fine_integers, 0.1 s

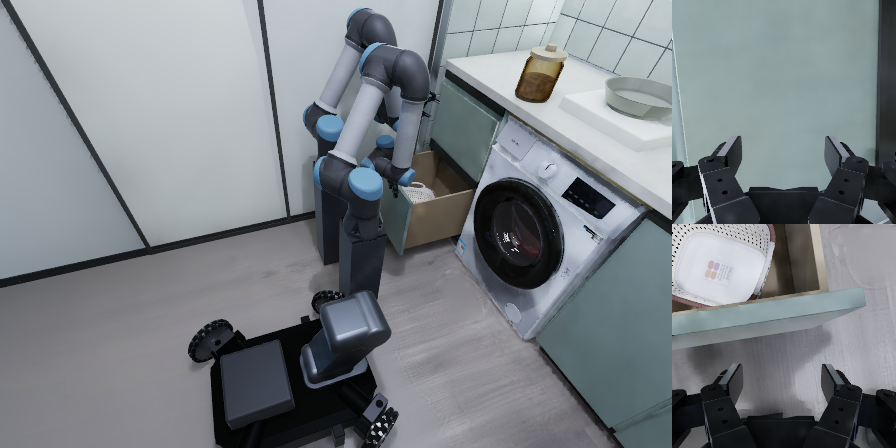R 280 94 400, 24 -3 -97, -14 -99 -1, 62. L 583 348 655, 89 -11 -45, -44 5 -89, 65. Camera -381 -1042 1438, 22 68 -70, 95 -31 0
27963,9358,39954,30993,-2244,3873,6224,58262,34821,65532,-14691,16462,-10270,6470

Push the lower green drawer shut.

29409,8347,35933,30929,156,5477,6392,63079,35176,70402,-13679,13643,-11014,6483
